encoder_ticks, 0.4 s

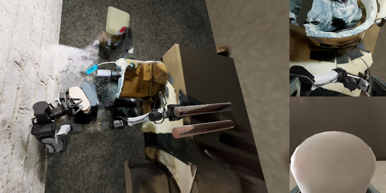R joints -79 104 140 42 3 -10, 51 -498 805, 0 -23 97, -100 -2 -1, 55. L joints 4 70 128 -84 66 -82, 147 51 548, 43 -88 -18, 32 -3 95, 76. Camera 13 -28 1336, 21 -40 -89, -8 -92 39
1153,3233,3636,2520,2080,1940,55,2099,2844,3503,1097,2802,1110,76

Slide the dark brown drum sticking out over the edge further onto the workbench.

1145,3245,3665,2524,2072,1929,14,2099,2844,3503,1097,2802,1110,76
